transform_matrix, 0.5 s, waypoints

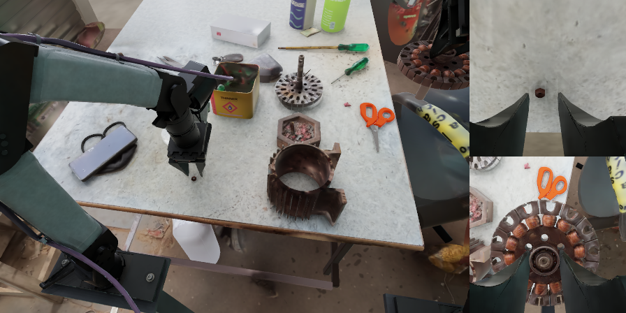R 369 -238 276, 61 12 -78, 19 -98 0, 30. L 244 201 26, 17 -1 -99, 6 -100 2, 31. Camera -86 6 564, 57 16 -81, 17 -98 -8
right matrix: 0.771 0.187 0.609 0.369 0.146 -0.982 0.118 -0.238 0.620 -0.002 -0.784 0.276; gripper: 0.030
left matrix: 0.983 0.060 0.171 0.244 0.062 -0.998 -0.006 0.201 0.170 0.016 -0.985 0.026; gripper: 0.031

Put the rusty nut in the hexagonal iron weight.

right matrix: 0.767 0.188 0.614 0.369 0.146 -0.982 0.119 -0.238 0.625 -0.002 -0.780 0.276; gripper: 0.000
left matrix: 0.988 0.060 0.142 0.240 0.059 -0.998 0.015 0.202 0.142 -0.006 -0.990 0.013
